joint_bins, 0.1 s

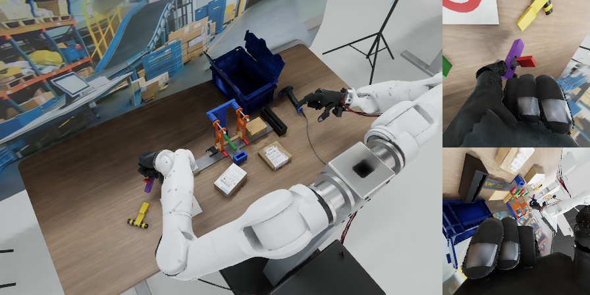R joints -79 -2 31 -96 -16 -48 -44, 307 -267 216, -23 93 -29, -96 -26 -8, 73, tips -45 -97 194, -37 -195 194, -19 -128 102, 4 -122 105, 16 -120 95. L joints 63 -39 -47 -95 61 28 -49, 498 345 108, -3 6 -100, 87 50 0, 17, tips -13 119 192, -17 152 194, -21 118 118, -1 114 120, 10 115 110. Camera -109 453 1187, 43 -31 -85, -58 -81 0

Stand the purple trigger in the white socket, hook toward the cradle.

128 128 128 128 128 128 128 198 128 128 128 128 128 128 128 128 128 128 128 128 128 128 128 128 128 128 128 128 128 128 9 128 128 128 128 128 128 128 128 128 128 128 128 128 128 128
